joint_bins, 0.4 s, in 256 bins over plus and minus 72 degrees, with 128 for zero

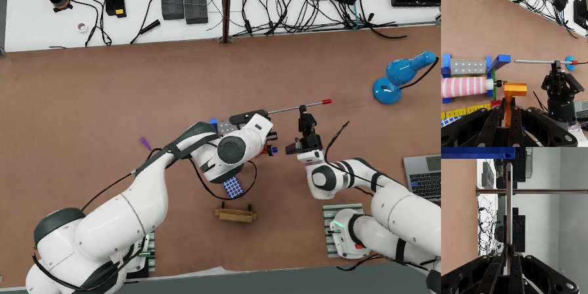R joints -12 -9 54 -158 -141 115 81, 497 -272 286, 99 12 1, -1 -1 100, 10. L joints -42 13 -16 -107 4 147 -65, 391 -98 321, 25 -40 -88, 2 -91 42, 14. Camera 237 72 1203, 14 -1 -99, -7 -100 0

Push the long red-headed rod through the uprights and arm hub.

129 130 129 129 130 126 126 0 128 128 128 128 128 128 128 0
